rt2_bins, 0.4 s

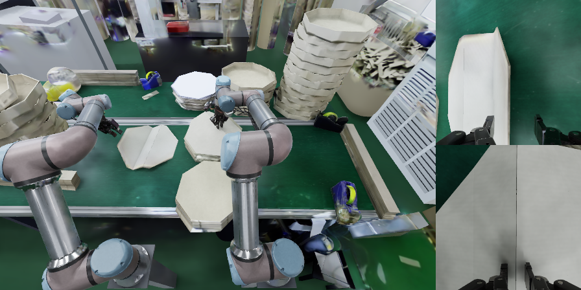R 720 -73 137, -3 5 -100, -54 84 6, 23. L 667 545 121, -6 -53 -85, 10 84 -53, 53. Camera -116 -54 970, 63 -1 -77, 0 -100 1

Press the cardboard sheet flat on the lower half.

0 128 128 123 126 127 128 188 128 128 128 128 128 128 102
